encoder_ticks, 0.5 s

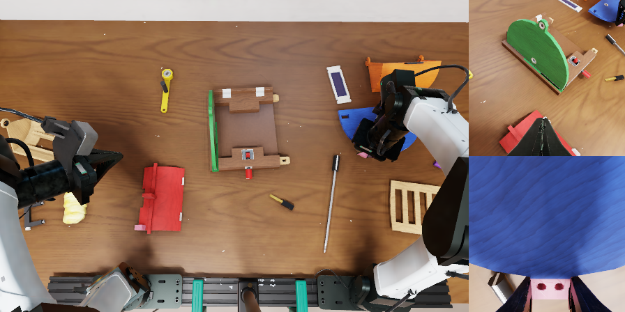R joints -5 107 71 -55 0 23, 325 -286 50, -1 0 -100, -49 -87 1, 24. L joints 36 74 62 -80 58 77, 244 255 234, 50 -68 -54, -69 -69 22, 0. Camera 63 34 786, 32 0 -95, 1 -100 0
1989,3268,2853,1427,2052,2308,24,2455,2893,2757,1135,2712,2922,0

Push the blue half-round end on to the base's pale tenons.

1991,3262,2912,1384,2011,2356,12,2420,2909,2774,1167,2658,2911,0
